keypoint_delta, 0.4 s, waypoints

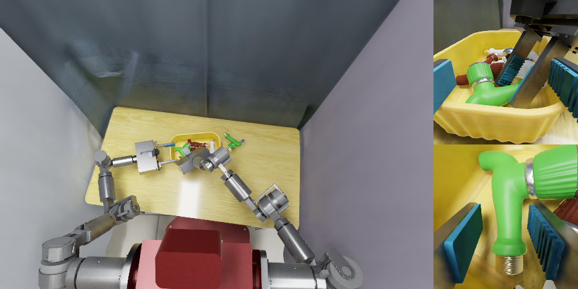R -143 1095 401, -39 81 43, 80 7 60, 36. L -192 1051 402, 96 13 24, 25 0 -97, 74. Camera 1124, 1 92 39, 100 -1 0

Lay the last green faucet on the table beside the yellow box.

R500502500529503521472498478 L499501499499510499500508499
